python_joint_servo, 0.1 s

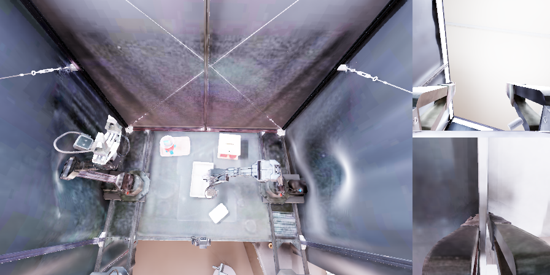R joints -5 23 12 -1 55 -91, 49 -52 18, 1 -3 -100, 6 100 -2, 2. L joints 0 -45 20 -16 -52 5, 62 313 752, 25 -22 94, -96 7 27, 64. Camera -202 0 1256, 42 -1 -91, 1 -100 1
right.servo_j([-0.090, 0.396, 0.207, -0.025, 0.967, -1.588])
right.gripper.move(0.002)
left.servo_j([-0.001, -0.791, 0.345, -0.280, -0.913, 0.079])
left.gripper.move(0.064)

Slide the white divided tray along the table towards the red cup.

right.servo_j([-0.102, 0.390, 0.202, -0.012, 0.964, -1.600])
right.gripper.move(0.030)
